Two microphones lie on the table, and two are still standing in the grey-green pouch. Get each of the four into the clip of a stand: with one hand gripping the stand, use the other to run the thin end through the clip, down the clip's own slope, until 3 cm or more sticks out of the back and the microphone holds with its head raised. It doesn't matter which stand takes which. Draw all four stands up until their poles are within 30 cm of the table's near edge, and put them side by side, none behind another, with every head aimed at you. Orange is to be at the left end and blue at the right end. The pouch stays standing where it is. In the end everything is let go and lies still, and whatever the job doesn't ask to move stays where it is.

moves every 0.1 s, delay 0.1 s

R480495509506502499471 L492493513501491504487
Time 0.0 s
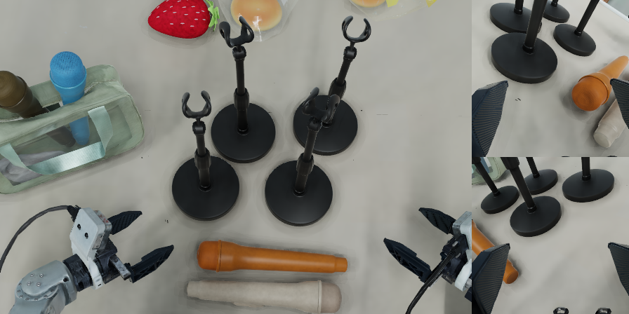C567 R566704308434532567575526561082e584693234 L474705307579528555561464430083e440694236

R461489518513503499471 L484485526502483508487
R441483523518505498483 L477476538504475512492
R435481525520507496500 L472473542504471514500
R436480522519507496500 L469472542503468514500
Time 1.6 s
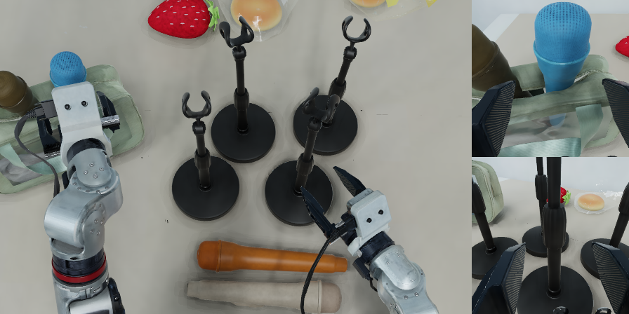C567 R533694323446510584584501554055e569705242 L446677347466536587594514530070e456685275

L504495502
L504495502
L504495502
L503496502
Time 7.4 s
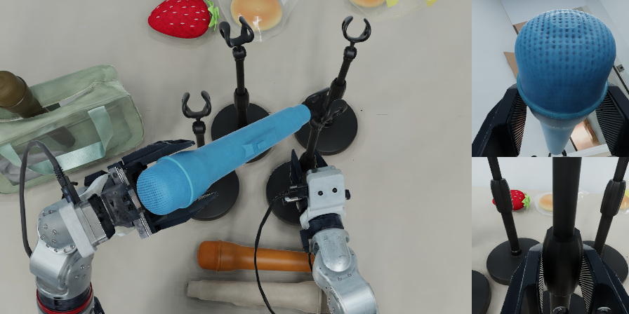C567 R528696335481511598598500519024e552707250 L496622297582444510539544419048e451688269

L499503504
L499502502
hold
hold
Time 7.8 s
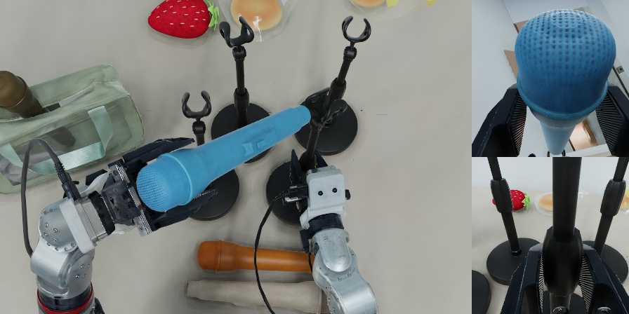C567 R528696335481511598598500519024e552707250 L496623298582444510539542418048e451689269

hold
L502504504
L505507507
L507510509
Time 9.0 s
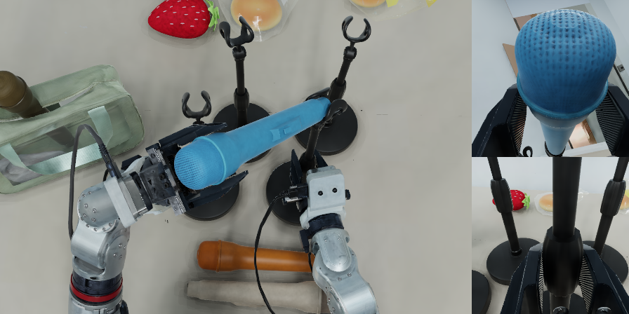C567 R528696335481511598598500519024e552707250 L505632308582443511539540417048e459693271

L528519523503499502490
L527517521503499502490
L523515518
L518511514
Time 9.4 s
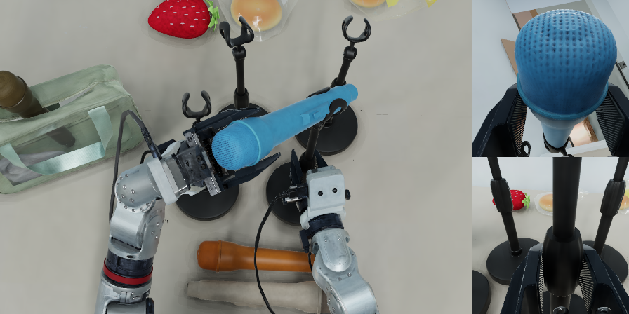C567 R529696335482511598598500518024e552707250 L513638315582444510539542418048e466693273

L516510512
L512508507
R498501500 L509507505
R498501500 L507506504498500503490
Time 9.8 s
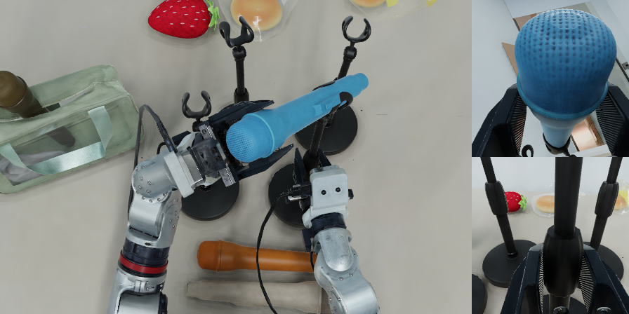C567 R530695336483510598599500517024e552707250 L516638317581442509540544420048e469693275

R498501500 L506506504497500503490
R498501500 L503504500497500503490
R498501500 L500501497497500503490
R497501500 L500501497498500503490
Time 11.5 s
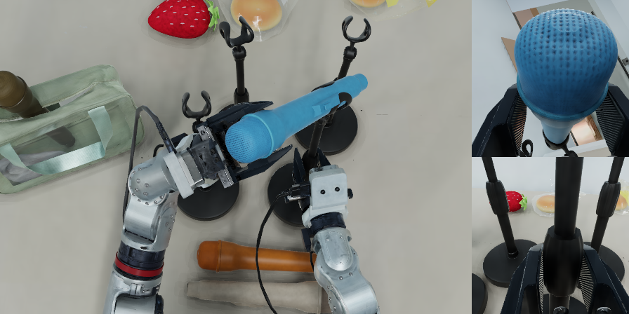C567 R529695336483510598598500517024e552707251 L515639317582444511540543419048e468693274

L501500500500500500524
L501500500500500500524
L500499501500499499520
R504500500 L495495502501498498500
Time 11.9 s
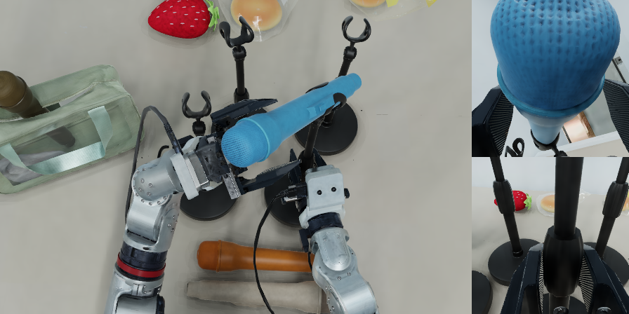C567 R527695335480510597598499520024e552707251 L517640316584446509536543417070e468693274

R505500500 L495495502501498498500
R505500500 L497497501
R504500500 L498497501
R503500500 L495501500
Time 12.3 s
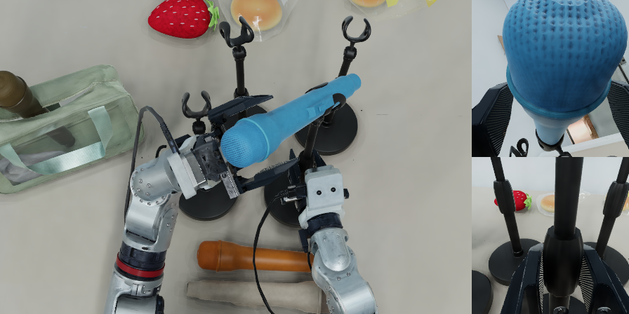C567 R528695335481510598598499519024e552707251 L516640317583445510539543418070e468693274

L492504499
L479514496
L468523495
R510496501502497499490 L474529492495501510483
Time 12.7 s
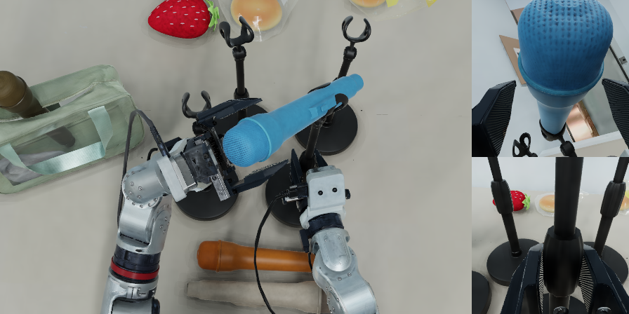C567 R528695335481510598598500519024e554707250 L510644316583445511539543418070e464694271

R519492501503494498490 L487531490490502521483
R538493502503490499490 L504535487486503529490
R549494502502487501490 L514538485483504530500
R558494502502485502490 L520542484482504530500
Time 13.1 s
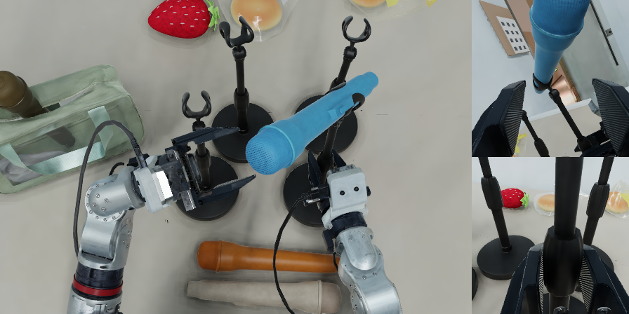C567 R539695335471510595596496529024e562705249 L508655313595474515525542413054e454693267

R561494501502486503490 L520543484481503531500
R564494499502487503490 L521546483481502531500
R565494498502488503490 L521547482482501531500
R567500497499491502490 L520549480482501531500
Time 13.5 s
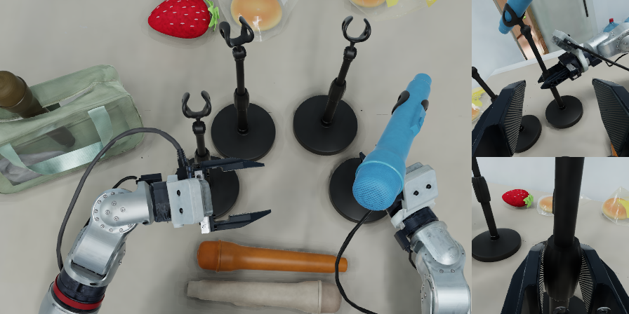C567 R558694334453508588588497547024e574699248 L515670307598514513508531405054e448687267

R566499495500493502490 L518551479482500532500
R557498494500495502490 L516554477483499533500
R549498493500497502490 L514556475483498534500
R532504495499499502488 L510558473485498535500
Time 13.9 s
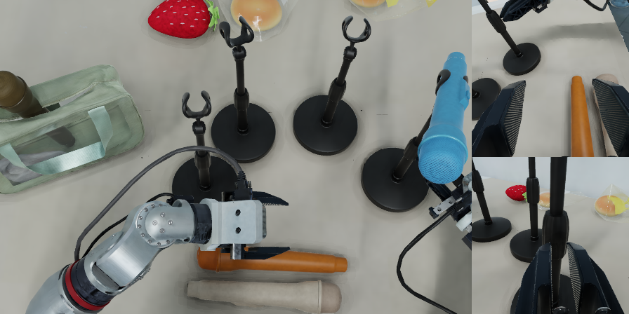C567 R576694331445508583583497555000e581693250 L522686298585552506497517401054e450681273

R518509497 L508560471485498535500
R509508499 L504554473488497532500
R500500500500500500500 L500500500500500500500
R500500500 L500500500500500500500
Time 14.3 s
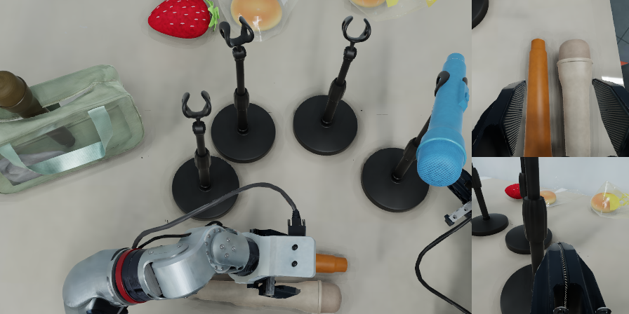C567 R579696331444507583583498556000e581692251 L526701289565576497492503400054e459679280

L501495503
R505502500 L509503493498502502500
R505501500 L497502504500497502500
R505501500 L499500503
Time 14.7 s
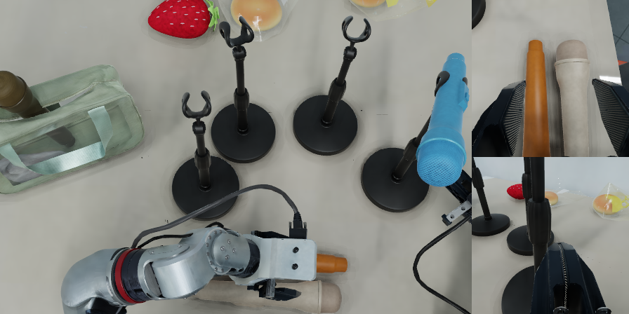C567 R578695331443507582582497557000e581692251 L526700289566575498491505401054e459679280

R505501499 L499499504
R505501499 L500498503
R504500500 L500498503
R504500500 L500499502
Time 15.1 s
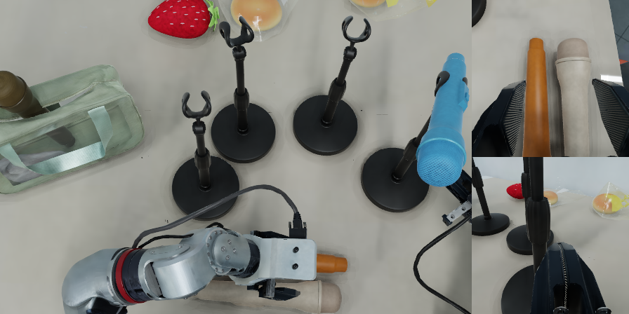C567 R578696331444507582583498556000e581692251 L526700289566575499492505400054e459679280

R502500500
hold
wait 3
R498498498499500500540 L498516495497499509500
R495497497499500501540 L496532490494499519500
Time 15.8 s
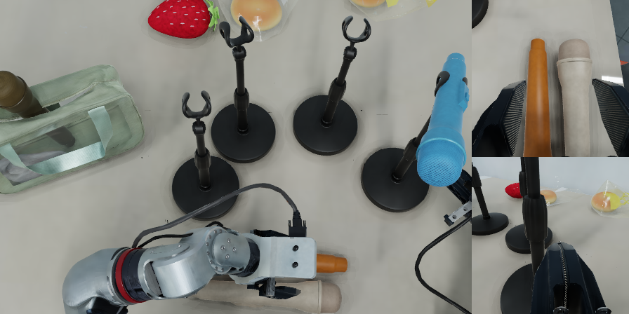C567 R579696331444508583583499556010e581692251 L526700290565576499493504400054e461678281

R493497496498500501540 L495534487494498521500
R493497497498499501524 L493527489496497519500
R492498497497499501511 L493516490496498512500
R493498497 L496510490496500507500
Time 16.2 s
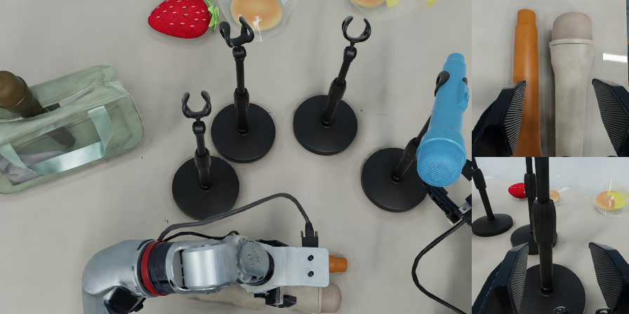C567 R577694330444509582582501557053e582692250 L525709287547588498496500400054e466677283

R488501507 L498505494498500503500
R484502517 L499502496
R479506526 L500500497e495488502
R478510527 Le494485503
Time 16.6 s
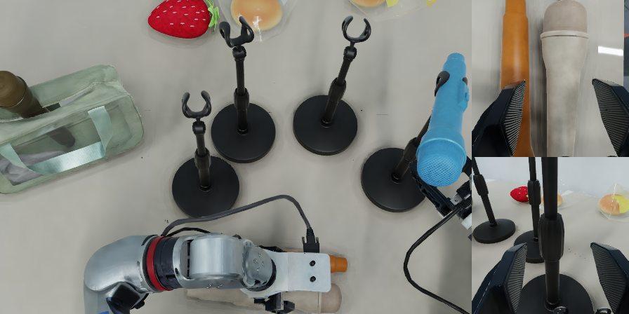C567 R572693334443508582582501557053e580692253 L524711286545589498496499400054e466675284

R484510520 L501500497
R490509512 L502502496
R496507505
R496504502 Le495492501
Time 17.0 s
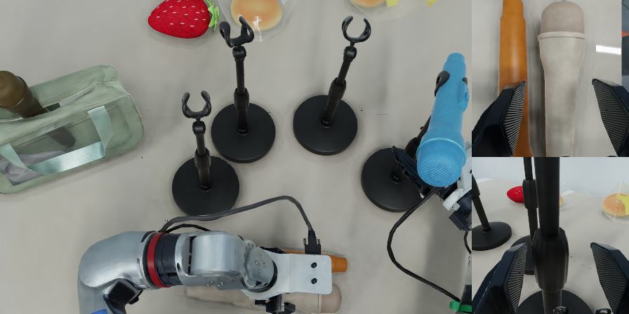C567 R568695340444509582583502556053e578692258 L525711285545589497496499400054e465672285

R497503501499500500460 Le496492501
R497502501499499500460
R496502500499499500460
R498502500499500500477
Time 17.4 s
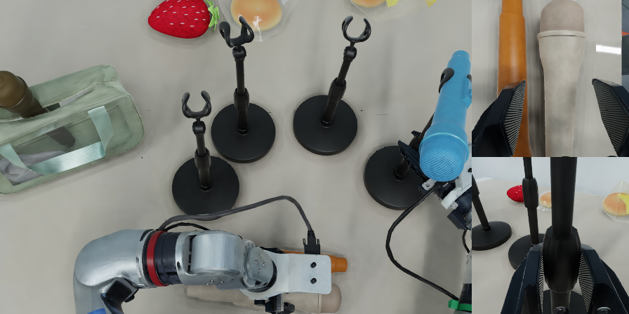C567 R568695340444509582583502556024e577692258 L525711285545589497496498400054e465671285

R498502500500500499477
R498502500500499500477
R507497495500500500490
R517493490499502500490
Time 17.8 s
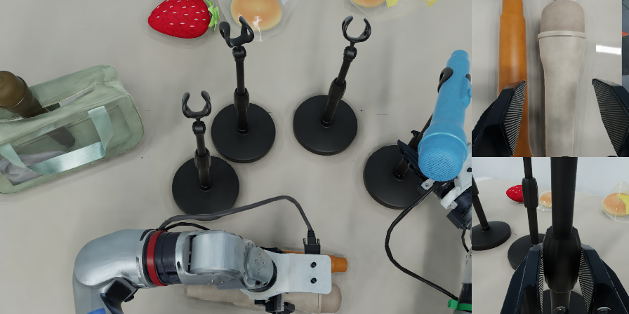C567 R568695340443510582582501557024e578692257 L525711285545589497496498400054e464670285

R533492482499505500490
R544493477500507501490 Le495488501
R536496481502506501490 Le495485501
R525500487502505501490
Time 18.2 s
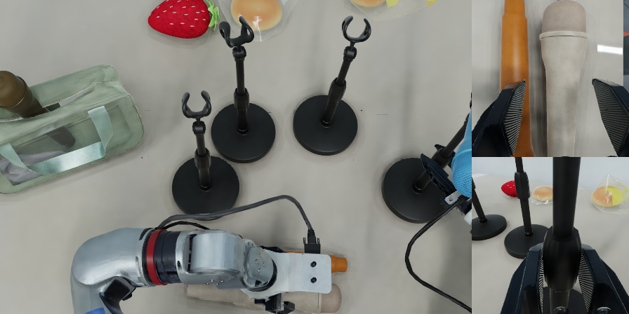C567 R579695333448512585585502552024e581691252 L524710286545589498496500400054e464669285

R513501494502503501490 L501502496
R509503497
R506503499 Le497491500
R506503499 Le497491500
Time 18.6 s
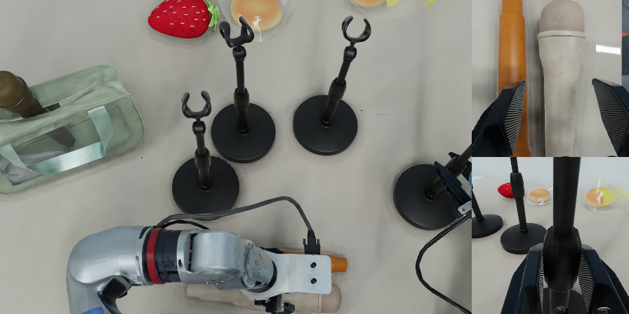C567 R581695331449509585586501552024e582692250 L524711285545589497496498400054e463667285

R505503499499502500531
R505503499499502500531
R505502499499501500526
R503500500500501500507
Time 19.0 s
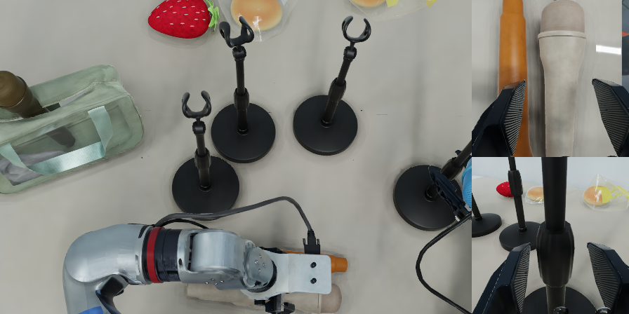C567 R581696331449510586586502551053e582692250 L525711285545589497496498400054e463665285

R503499500
R502497500
hold
R503499496
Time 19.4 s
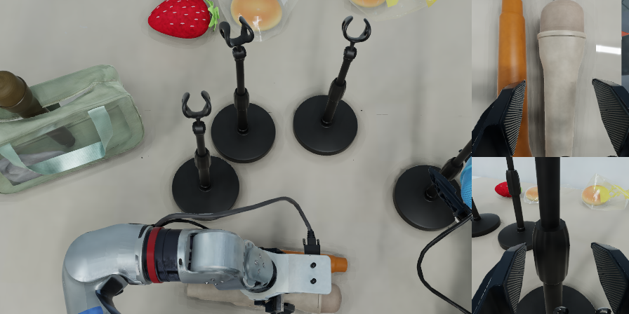C567 R582696331450510586587502550054e582692249 L525711285545589497496498400054e463665285

R506499492
R515496476
R523493463
R508495460504504501500
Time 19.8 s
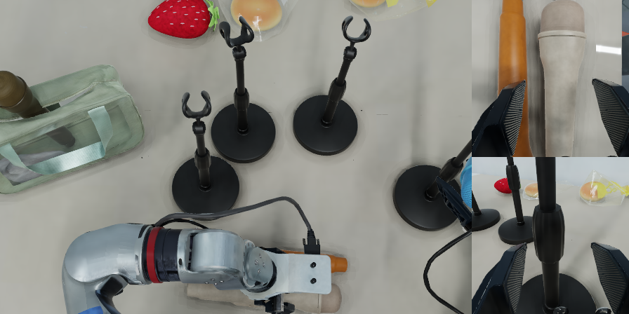C567 R587697323451513586587502549054e583693243 L525711285545589497496499400054e463665285

R488497465507508502500 Le498494500
R459497483509509503500 Le498493500
R445495501509509502500
R439495526506507501500
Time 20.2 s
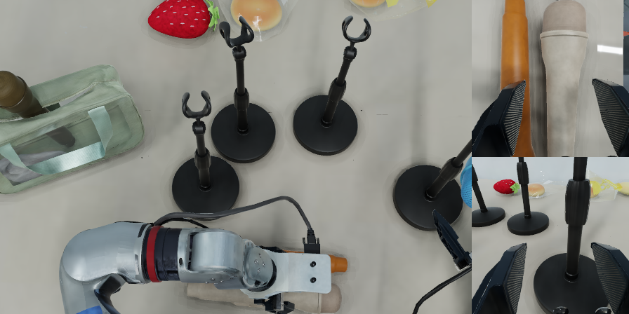C567 R577697316460503592592502540054e579699233 L525710286545589497496499400054e463664285

R441500541501506500500
R447501553497505500500
R450505556494504500500
R458507554492503499500
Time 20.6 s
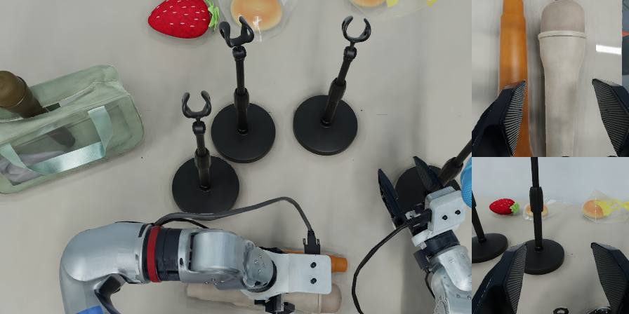C567 R559693334466500594594501534054e571702244 L525711285545589497496499400054e463664285

R462509551491503499500
R469509542491502498500
R473508535492502498500
R483508521494501498500
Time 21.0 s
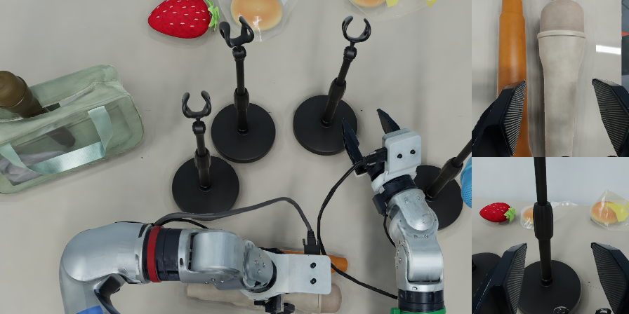C567 R550693351470507595595503530054e565699260 L525711285545589497496498400054e463664285

R487507511496500499500
R492504503
R492501501
R492499501
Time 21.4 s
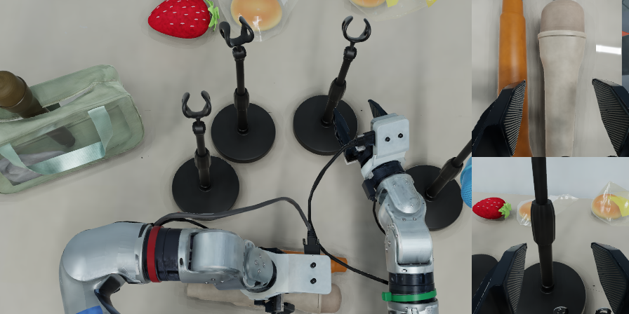C567 R548695353471511595596504528054e563697263 L525711285545589497496499400054e463663285

R492498501
R492499501
R494499500
R497500500
